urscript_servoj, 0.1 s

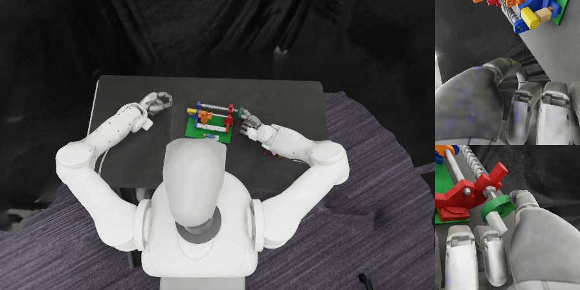R joints 85 -51 -36 87 56 -4 5, 508 -180 76, 65 76 2, -4 1 100, 55, tips -45 -68 200, -43 -134 199, -17 -77 100, 3 -78 93, 23 -84 83. L joints 86 -48 -25 73 -22 -2 8, 556 143 122, 9 -91 -40, 85 28 -44, 0, tips -37 90 189, -37 96 189, -20 75 101, 1 77 96, 18 80 85. Camera -9 -42 1240, 30 -2 -95, -2 -100 1
servoj([1.4892, -0.8817, -0.6196, 1.5121, 0.9716, -0.0653, 0.0892]) # right
rq_move(109) # right
set_thumb([-0.045, -0.068, 0.200]) # right
set_index([-0.043, -0.134, 0.199]) # right
set_middle([-0.017, -0.077, 0.100]) # right
set_ring([0.003, -0.078, 0.093]) # right
set_little([0.023, -0.084, 0.083]) # right
servoj([1.4988, -0.8295, -0.4326, 1.2790, -0.3882, -0.0424, 0.1392]) # left
rq_move(255) # left
set_thumb([-0.037, 0.090, 0.189]) # left
set_index([-0.037, 0.096, 0.189]) # left
set_middle([-0.020, 0.075, 0.101]) # left
set_ring([0.001, 0.077, 0.096]) # left
set_little([0.018, 0.080, 0.085]) # left

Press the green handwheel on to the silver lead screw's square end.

rq_move(225) # right
set_index([-0.042, -0.134, 0.199]) # right
servoj([1.4991, -0.7804, -0.4370, 1.2341, -0.3910, -0.0060, 0.1188]) # left
